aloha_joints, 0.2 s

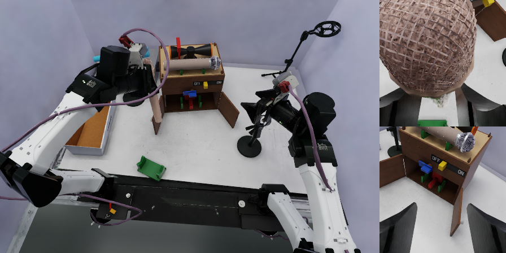R joints 3 40 49 -15 -38 -10, 252 -193 342, 75 66 -7, 67 -74 12, 60. L joints -25 68 76 -40 2 -19, 303 141 302, 74 -40 -54, -28 -92 29, 34. Camera -188 -13 849, 53 2 -85, 7 -100 2
[-0.439, 1.179, 1.320, -0.695, 0.042, -0.326, 0.39, 0.048, 0.704, 0.863, -0.257, -0.668, -0.182, 0.69]

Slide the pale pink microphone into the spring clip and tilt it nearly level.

[-0.455, 1.092, 1.263, -0.718, -0.058, -0.443, 0.00, -0.165, 0.726, 0.962, -0.499, -0.837, -0.351, 0.70]
